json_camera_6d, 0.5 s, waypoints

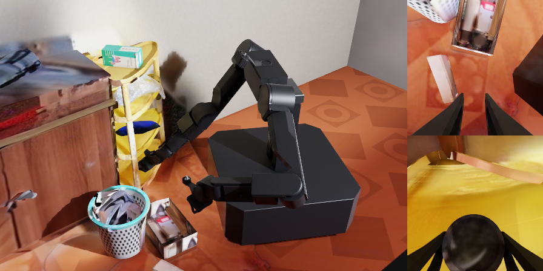R -325 155 2339, -65 31 69, 52 -49 70, 68. L -27 291 1732, -23 64 73, 72 -39 58, 27. Base. Camera 1538, 0 -83 -56
{"right": {"position": [-0.325, 0.155, 2.339], "rotation": [-0.559, -0.815, -0.154, 0.515, -0.487, 0.705], "gripper": 0.068}, "left": {"position": [-0.027, 0.291, 1.732], "rotation": [-0.657, -0.658, 0.368, 0.717, -0.393, 0.576], "gripper": 0.027}, "base": [0.000, 0.000, 0.000]}

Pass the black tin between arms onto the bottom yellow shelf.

{"right": {"position": [-0.325, 0.159, 2.335], "rotation": [-0.569, -0.809, -0.148, 0.505, -0.486, 0.713], "gripper": 0.062}, "left": {"position": [-0.027, 0.292, 1.732], "rotation": [-0.657, -0.659, 0.366, 0.719, -0.401, 0.567], "gripper": 0.028}, "base": [0.000, 0.000, -0.001]}
